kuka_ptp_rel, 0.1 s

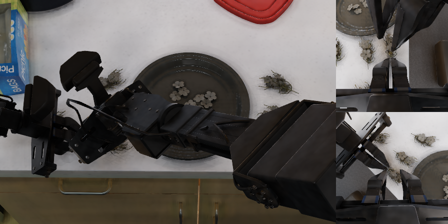R joints 49 50 -9 -1 17 0, 397 153 61, 34 38 -86, 75 -66 1, 29. L joints 6 50 17 -71 52 154, 391 181 16, 6 -74 -67, -100 -8 0, 3. Camera -1 -1 852, 48 5 -88, 3 -100 -4

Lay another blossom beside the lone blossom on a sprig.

R: PTP_REL {A1 -1.40, A2 0.35, A3 -0.43, A4 -0.55, A5 0.76, A6 0.99}
R: GRIP(28.6)
L: GRIP(0.0)
